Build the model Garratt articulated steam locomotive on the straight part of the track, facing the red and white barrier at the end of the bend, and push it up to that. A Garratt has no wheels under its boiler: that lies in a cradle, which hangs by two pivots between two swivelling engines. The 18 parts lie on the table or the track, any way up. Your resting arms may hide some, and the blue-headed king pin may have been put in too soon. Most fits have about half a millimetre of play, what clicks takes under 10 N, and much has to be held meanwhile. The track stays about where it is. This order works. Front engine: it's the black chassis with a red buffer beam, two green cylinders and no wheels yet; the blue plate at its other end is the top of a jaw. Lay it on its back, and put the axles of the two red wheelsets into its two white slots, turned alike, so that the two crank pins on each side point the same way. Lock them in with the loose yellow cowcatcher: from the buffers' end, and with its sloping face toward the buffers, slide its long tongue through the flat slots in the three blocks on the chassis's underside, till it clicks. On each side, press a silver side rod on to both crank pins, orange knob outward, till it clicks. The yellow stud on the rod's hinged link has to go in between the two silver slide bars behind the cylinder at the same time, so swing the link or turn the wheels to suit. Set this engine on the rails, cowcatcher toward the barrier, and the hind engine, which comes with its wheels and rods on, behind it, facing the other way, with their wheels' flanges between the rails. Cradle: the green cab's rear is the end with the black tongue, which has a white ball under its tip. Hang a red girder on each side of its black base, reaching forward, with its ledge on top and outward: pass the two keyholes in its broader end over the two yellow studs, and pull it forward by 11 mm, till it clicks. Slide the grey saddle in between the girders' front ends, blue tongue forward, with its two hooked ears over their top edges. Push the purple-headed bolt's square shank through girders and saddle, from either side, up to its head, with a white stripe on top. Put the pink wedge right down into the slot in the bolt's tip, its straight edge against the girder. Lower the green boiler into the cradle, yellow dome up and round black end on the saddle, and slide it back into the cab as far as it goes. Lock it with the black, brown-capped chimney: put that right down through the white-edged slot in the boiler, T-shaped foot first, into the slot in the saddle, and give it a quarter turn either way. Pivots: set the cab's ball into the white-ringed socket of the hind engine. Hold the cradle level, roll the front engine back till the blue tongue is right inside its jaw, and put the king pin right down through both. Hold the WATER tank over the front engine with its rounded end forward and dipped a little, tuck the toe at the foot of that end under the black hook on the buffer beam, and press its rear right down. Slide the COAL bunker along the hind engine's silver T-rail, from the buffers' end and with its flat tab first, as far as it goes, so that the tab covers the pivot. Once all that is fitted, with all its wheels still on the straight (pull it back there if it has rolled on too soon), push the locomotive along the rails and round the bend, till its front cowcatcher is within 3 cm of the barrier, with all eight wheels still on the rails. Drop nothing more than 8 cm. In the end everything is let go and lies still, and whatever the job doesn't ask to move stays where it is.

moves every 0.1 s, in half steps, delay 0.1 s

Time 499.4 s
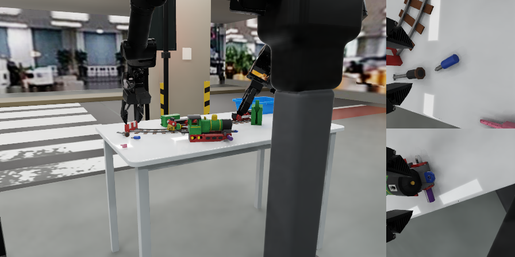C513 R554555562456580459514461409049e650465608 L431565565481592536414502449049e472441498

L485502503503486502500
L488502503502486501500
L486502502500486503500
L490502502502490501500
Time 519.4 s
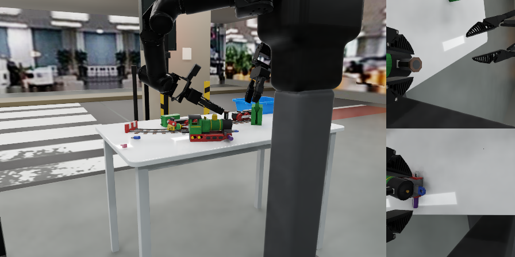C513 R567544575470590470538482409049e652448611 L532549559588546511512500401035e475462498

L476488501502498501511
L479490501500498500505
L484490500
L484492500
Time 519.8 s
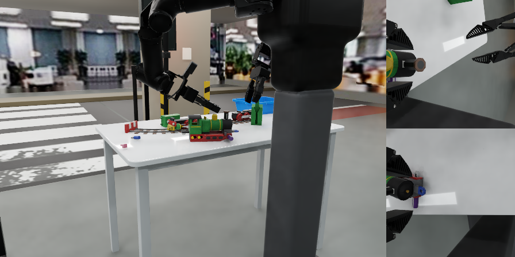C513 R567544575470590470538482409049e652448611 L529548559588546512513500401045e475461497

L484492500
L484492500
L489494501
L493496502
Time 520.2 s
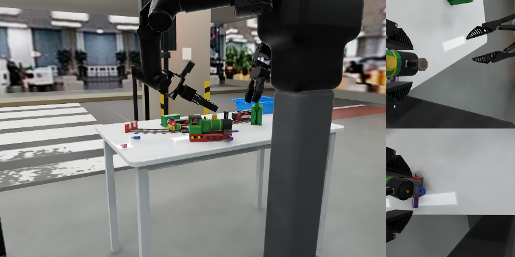C513 R567544575470590470538482409049e652448611 L526546558588546512513500401046e474461496

L496498502
L496498502
L496498502
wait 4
L499504502499500517512
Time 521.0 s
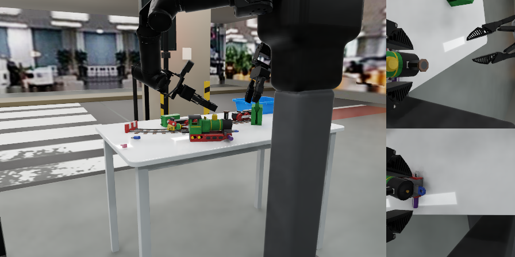C513 R567544575470590470538482409049e652448611 L526546559588547512513500401046e474458495

L497508500497500533512
L500500503497502536519
L503500500496502537514
L501500498494500536509
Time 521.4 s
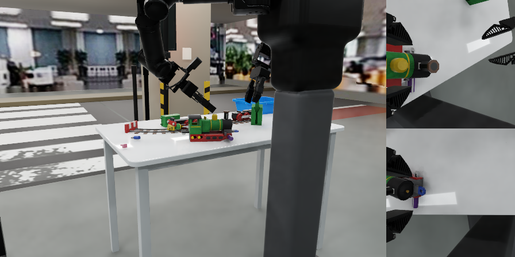C513 R567544575470590470538482409049e652448611 L524548559575566511513501401060e472451492

L503500500495502535500
L503502500495502535500
L501504498495502535500
L502504497495502535500
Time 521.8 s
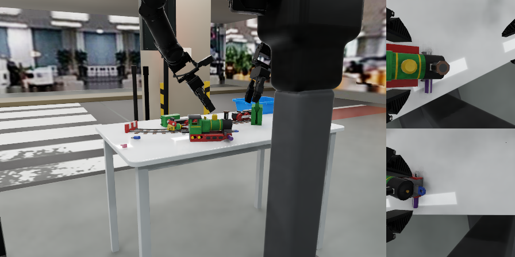C513 R567544575470590470538482409049e652448611 L522550559551585507514500401066e471441492

L502504497495502535500
L501504496495502535500
L501506496495504535500
L501506496495504535500
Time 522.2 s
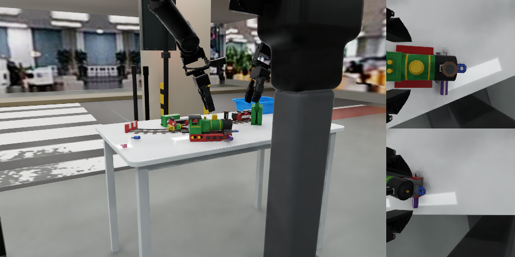C513 R567544575470590470538482409049e652448611 L521551559527596504514500401066e473435499

L501504498497502533500
L501504498495502532500
L501506498494502533500
L505504497498502519500
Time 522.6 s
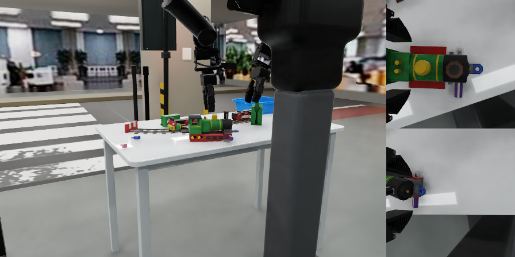C513 R567544575470590470538482409049e652448611 L520552559506600501514500401066e477432510

L508502496
L501504496
L500504497
L500502497
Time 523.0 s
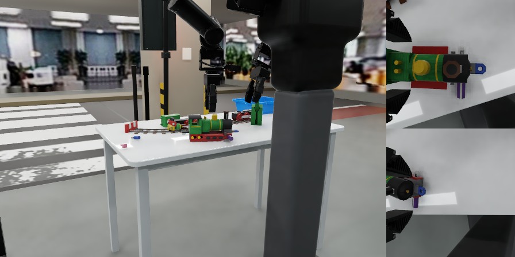C513 R567544575470590470538482409049e652448611 L521552559501600501513501401066e479432516

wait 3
L501528496497502500500
L502550497
L502544494
L501534496
L502532501
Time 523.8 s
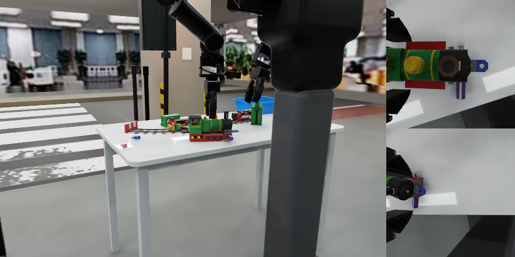C513 R567544575470590470538482409049e652448611 L521560558501600500512500401066e480436519

L501524498
L500520500
L500518503
L500518500
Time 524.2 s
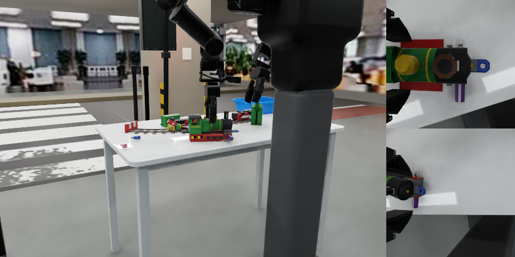C513 R567544575470590470538482409049e652448611 L521565558501600500512499401066e481440520

L500512500
L500512500
L500512503
L502514501
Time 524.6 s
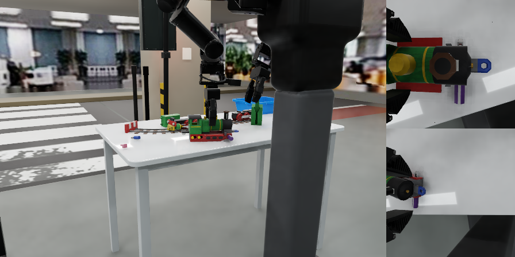C513 R567544575470590470538482409049e652448611 L521568558501600500512499401066e481442521

L502512501
L502508501
hold
hold
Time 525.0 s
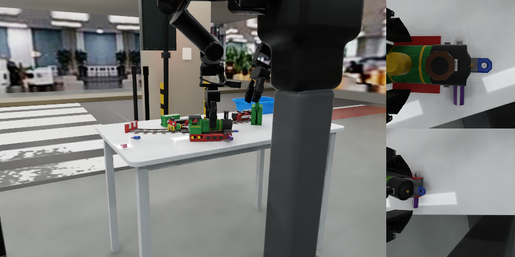C513 R567544575470590470538482409049e652448611 L521569558501600499512499401066e481443521

hold
L500500503500500500460
L499500502500500500460
L500500500500500500460
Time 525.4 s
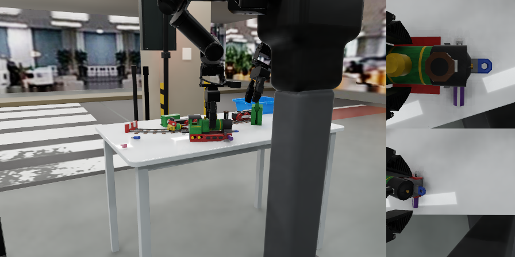C513 R567544575470590470538482409049e652448611 L521569558501600500512500401055e481443522

L500500500500500500460
L500500500500500500460
L500500500500500500460
hold
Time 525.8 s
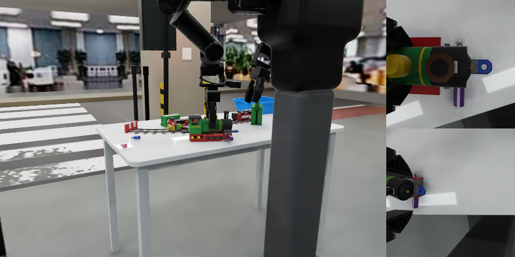C513 R567544575470590470538482409049e653447611 L521569558501600500512500401050e481442522

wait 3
R521498519511488499500 L503470502
R540496540524476499500 L505440504500502500490
R544494541525476497500 L520436529502512501490
R542496531521480496500 L533446552504520501490
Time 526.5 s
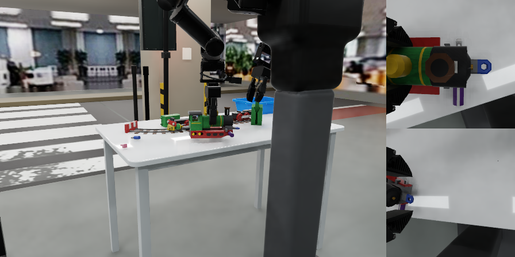C513 R571543580473593477547492412049e654444611 L522563558501600498511498401050e482439522

R534496527518482499500 L540456552504520501490
R533496526517484498500 L537464556504520501490
R534496525515484497500 L542470559503524500490
R533496526517484498500 L544472563503524500490
